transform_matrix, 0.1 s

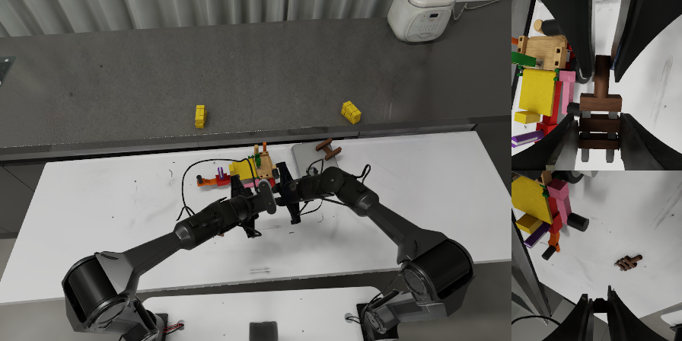R 294 -31 171, 24 67 -70, -84 -22 -50, 10. L 285 19 162, 54 -26 -80, -84 -24 -49, 28. Camera -98 10 933, 53 -1 -85, -5 -100 -2
right matrix: 0.490 -0.839 0.236 0.294 -0.704 -0.221 0.675 -0.031 -0.514 -0.497 -0.699 0.171; gripper: 0.010
left matrix: 0.058 -0.840 0.540 0.285 -0.935 -0.235 -0.265 0.019 0.350 -0.489 -0.799 0.162; gripper: 0.028

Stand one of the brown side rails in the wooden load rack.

right matrix: 0.497 -0.837 0.231 0.294 -0.704 -0.233 0.671 -0.031 -0.507 -0.496 -0.705 0.171; gripper: 0.000
left matrix: 0.060 -0.840 0.539 0.284 -0.935 -0.237 -0.265 0.019 0.350 -0.488 -0.799 0.163; gripper: 0.044
